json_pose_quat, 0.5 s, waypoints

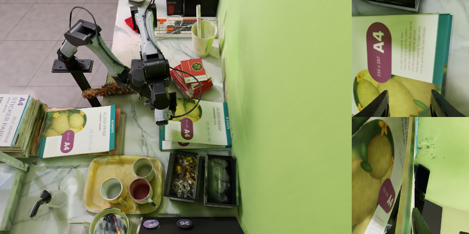R 295 318 84, 47 85 -25, 2 27 96, 6. L 385 320 162, 22 23 -95, 7 -97 -22, 40. Camera 828 345 1014, -45 0 -89, 0 100 0
{"right": {"position": [0.295, 0.318, 0.084], "rotation": [0.186, 0.152, 0.775, 0.584], "gripper": 0.006}, "left": {"position": [0.385, 0.320, 0.162], "rotation": [0.112, -0.987, -0.023, -0.113], "gripper": 0.040}}

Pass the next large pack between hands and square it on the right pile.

{"right": {"position": [0.293, 0.272, 0.127], "rotation": [0.174, 0.166, 0.714, 0.658], "gripper": 0.000}, "left": {"position": [0.374, 0.285, 0.199], "rotation": [-0.025, -0.976, -0.062, -0.206], "gripper": 0.047}}
